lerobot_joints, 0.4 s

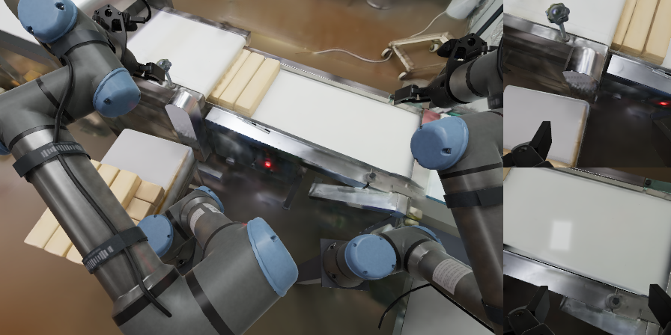R joints -73 -53 -112 -77 82 15, 368 -371 427, 49 0 -87, -1 -100 -1, 88. L joints -46 -53 -110 -85 69 40, 373 355 431, 50 -1 -87, -1 -100 1, 88. Camera -119 29 920, 46 2 -89, 9 -100 2
{"right_j1.pos": -73.0, "right_j2.pos": -52.9, "right_j3.pos": -112.0, "right_j4.pos": -76.6, "right_j5.pos": 81.9, "right_j6.pos": 15.0, "right_grip.pos": 100, "left_j1.pos": -45.9, "left_j2.pos": -52.7, "left_j3.pos": -110.0, "left_j4.pos": -85.3, "left_j5.pos": 69.3, "left_j6.pos": 39.6, "left_grip.pos": 100}

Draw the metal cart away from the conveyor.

{"right_j1.pos": -73.0, "right_j2.pos": -52.9, "right_j3.pos": -112.0, "right_j4.pos": -76.6, "right_j5.pos": 81.9, "right_j6.pos": 15.0, "right_grip.pos": 100, "left_j1.pos": -52.2, "left_j2.pos": -61.1, "left_j3.pos": -112.8, "left_j4.pos": -79.5, "left_j5.pos": 73.3, "left_j6.pos": 32.9, "left_grip.pos": 100}
